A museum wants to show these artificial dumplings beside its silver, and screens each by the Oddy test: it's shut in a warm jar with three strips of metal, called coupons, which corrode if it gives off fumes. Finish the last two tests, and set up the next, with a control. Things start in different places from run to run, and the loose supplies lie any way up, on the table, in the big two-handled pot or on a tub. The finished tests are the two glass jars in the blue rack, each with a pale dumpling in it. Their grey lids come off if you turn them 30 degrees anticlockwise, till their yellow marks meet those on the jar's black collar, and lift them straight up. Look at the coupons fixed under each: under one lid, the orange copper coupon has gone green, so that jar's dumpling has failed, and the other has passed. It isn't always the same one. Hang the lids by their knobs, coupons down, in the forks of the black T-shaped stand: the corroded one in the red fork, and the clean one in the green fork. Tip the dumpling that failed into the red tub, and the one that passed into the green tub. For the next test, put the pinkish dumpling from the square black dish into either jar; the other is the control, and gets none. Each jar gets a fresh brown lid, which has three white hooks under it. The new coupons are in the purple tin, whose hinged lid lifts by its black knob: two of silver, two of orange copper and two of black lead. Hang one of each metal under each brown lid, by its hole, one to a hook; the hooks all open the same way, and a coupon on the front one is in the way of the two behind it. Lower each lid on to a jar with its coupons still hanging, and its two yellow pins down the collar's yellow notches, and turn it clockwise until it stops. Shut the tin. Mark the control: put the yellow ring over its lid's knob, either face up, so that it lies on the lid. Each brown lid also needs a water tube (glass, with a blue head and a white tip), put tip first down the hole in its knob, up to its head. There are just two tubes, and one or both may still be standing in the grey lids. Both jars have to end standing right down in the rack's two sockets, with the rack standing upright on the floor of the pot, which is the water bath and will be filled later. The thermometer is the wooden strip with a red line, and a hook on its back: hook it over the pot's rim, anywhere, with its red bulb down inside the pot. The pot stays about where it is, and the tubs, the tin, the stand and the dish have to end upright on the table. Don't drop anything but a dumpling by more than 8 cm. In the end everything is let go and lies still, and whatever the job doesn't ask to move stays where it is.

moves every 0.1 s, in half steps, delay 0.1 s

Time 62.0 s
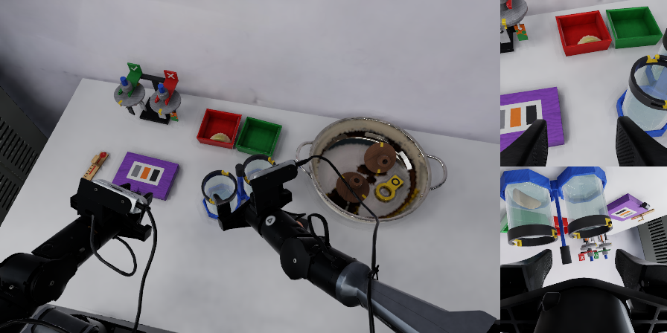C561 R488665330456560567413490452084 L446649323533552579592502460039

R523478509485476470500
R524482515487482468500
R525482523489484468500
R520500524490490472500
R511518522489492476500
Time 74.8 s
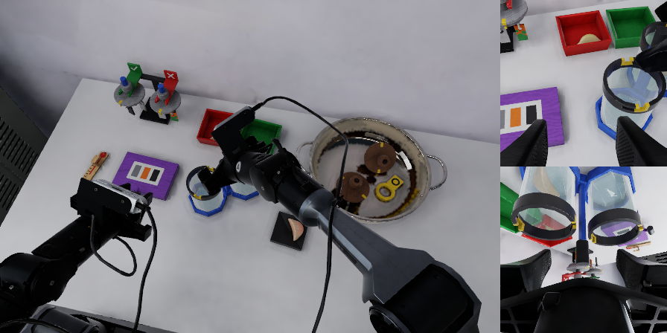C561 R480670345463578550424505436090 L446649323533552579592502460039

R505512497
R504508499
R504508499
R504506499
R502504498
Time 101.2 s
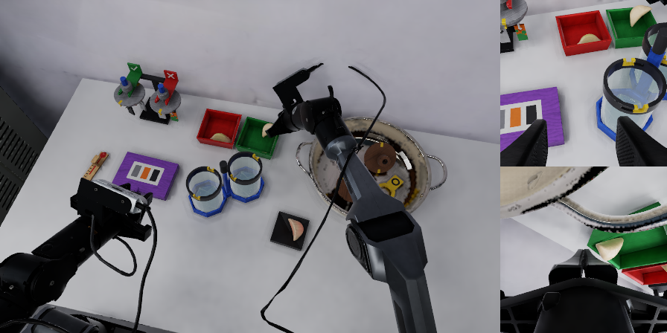C561 R516692388484585550417517446000 L446649323533552579592502460039

R476500485
R478500484
R476500485
R476500485
R474502483
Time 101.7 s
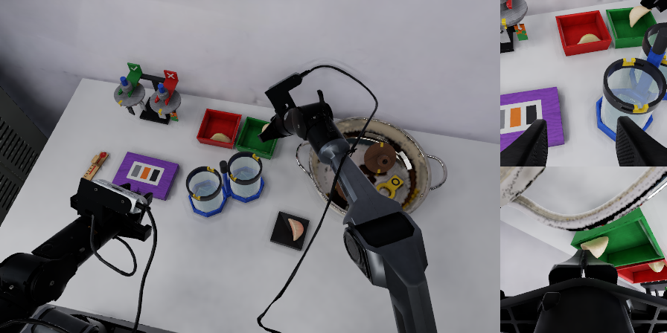C561 R512692385484585551417516446000 L446649323533552579592502460039

R478502484
R481504486
R489500488
R494498491
R500478492
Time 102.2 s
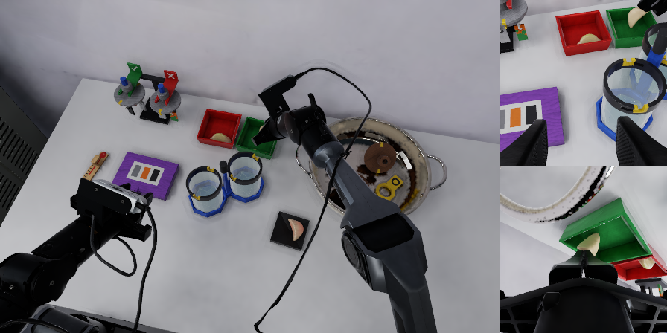C561 R509691383484584551417517447000 L446649323533552579592502460039

R506460490
R508450488
R508446490
R507462494
R505478497
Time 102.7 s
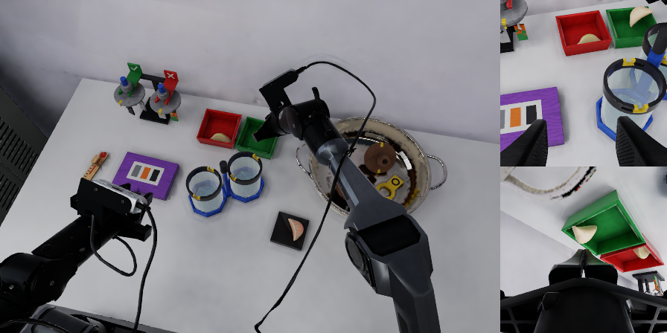C561 R509685381484585551417517446000 L446649323533552579592502460039

R504492499
R504496499
R504496499
R504496501
R504496501
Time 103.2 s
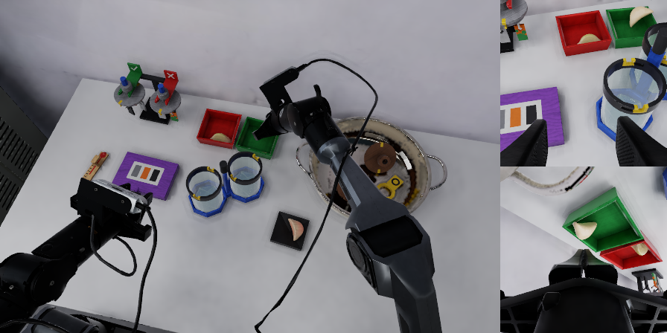C561 R510683381484585551417517446000 L446649323533552579592502460039

hold
hold
hold
R510488488500502502540 L506482507504502501500
R518476478498502500540 L512460516507506505500
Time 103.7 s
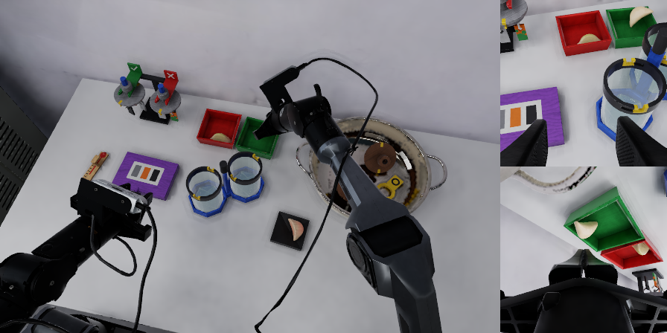C561 R510682380485585551417517446010 L446649323533551579592502460039

R531456456496504501532 L523424530516510507500
R545442443496508501512 L535398537520514508500
R565430420494512501500 L545370548525518511500
R576422406495514503500 L552352552528520514500
R587424393495516503500 L559342557530522518500
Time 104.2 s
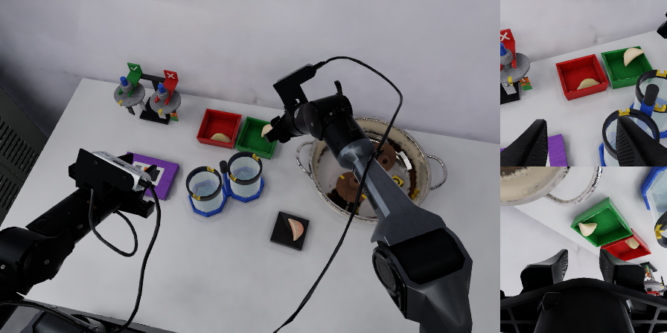C561 R518670369486586549415516449042 L452630331538543582588510454039

R592430386497518503500 L562342558531522520500
R594446377495522505500 L573356570528522525500
R595458373495524505500 L581370581525522529500
R599476370495528505500 L597418598518522535500
R602490367493530506500 L606462610511520541500
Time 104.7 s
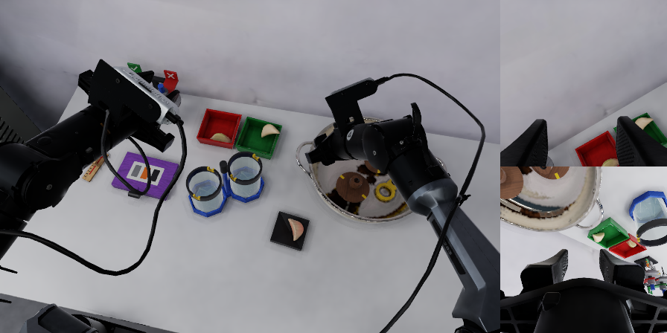C561 R536654345491586550409512461042 L468600347545532583578532446039

R604504367493532506500 L609524614501518543500
R606512366495534505500 L606562610495516544500
R603518363497538505500 L597600598489516543500
R603518363501542506500 L590620587487514542500
R601516363505546505500 L579634571484514540500
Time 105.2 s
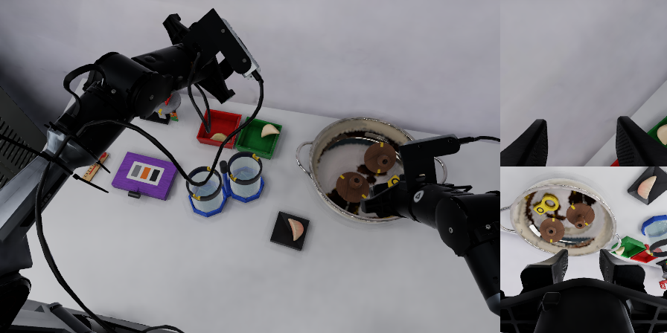C561 R560651315501586551401509488042 L492612372544549575556551434039

R603514363511550504500 L573640562484512538500
R595514373515552501500 L562648550484512538500
R589514382516552499500 L558654543483512536500
R571514405514546497500 L550660532485512536500
R559514422512540497500 L544662525485512534500
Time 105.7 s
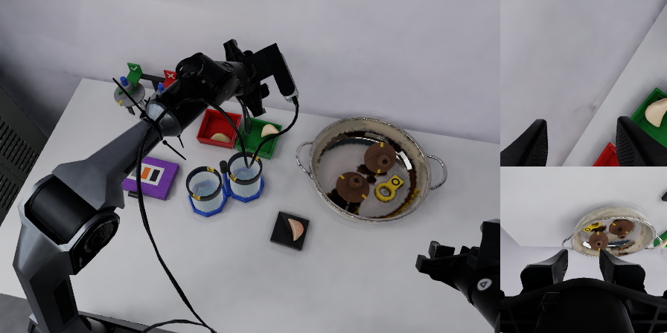C561 R578651293519580557403507521042 L505642383536567565538553424039

R533514454504524499500 L536648515486512532500
R516514478500512500500 L528632508488512529500
R503514493 L519608502489510525500
R500514498 L515590501490508521500
R500514498 L512574497494506518500
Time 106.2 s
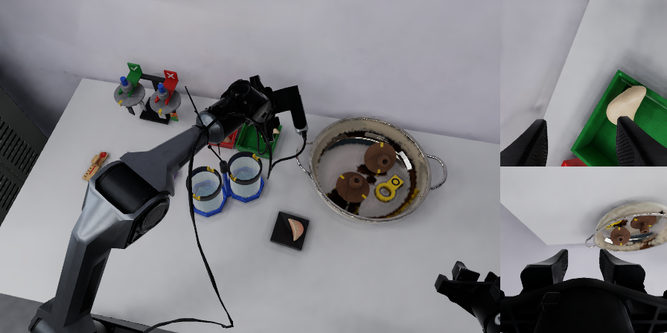C561 R585650286528576558407508535042 L511675386524581553520549415039

R500514498 L509564496495506515500
R500512500 L507536496498504511500
R500506500 L503512497499502504500
L502494498
L502488500
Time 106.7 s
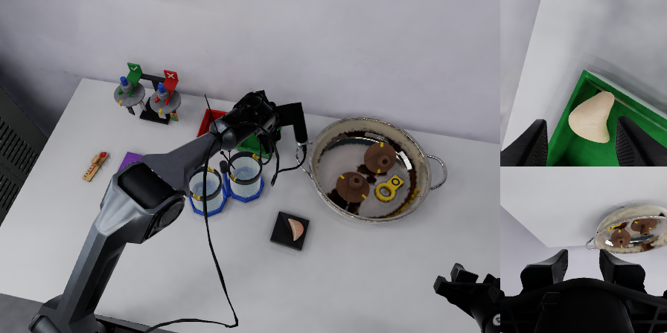C561 R584652286528577557407508536042 L512685386520584550516548414039

L502488500
L502488500
L502488500
L502490498
L502492498
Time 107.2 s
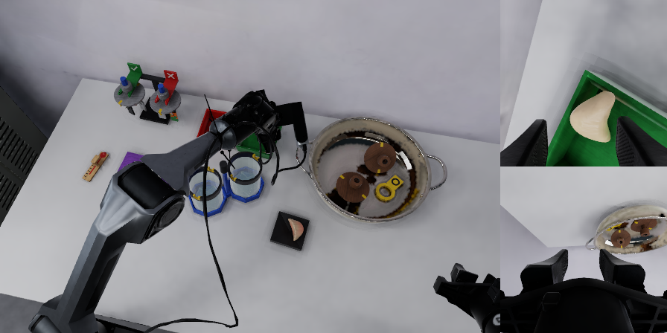C561 R585652286528577557407508535042 L512684386520584550516548414039

L502494500
L502494500
L500496500
L500496500
hold
hold
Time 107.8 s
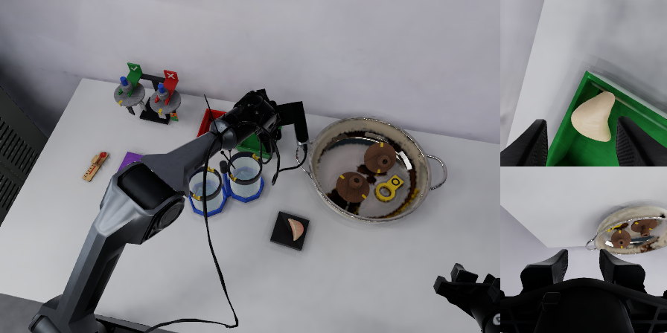C561 R585652286528577557407508535042 L513683386520584551515548414039

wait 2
L501516504500500502494
L500530508498500502494
L503538512
L503546514
L503544512
